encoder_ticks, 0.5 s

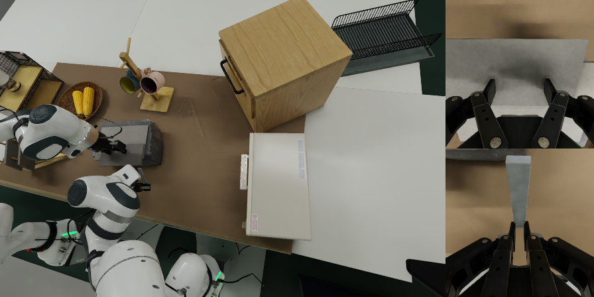R joints 73 -30 -31 -155 -30 134 56, 306 -110 100, 21 3 -98, 18 -98 0, 14. L joints -76 0 34 -120 0 119 130, 424 46 137, 0 -1 -100, -19 98 -1, 71. Camera 255 -583 921, 30 20 -93, 20 -97 -15
2882,1701,1701,286,1705,3570,2686,14,1181,2045,2438,685,2045,3403,3531,71

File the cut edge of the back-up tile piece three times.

2965,1849,1719,388,1775,3610,2728,0,1181,2053,2437,686,2045,3406,3532,70
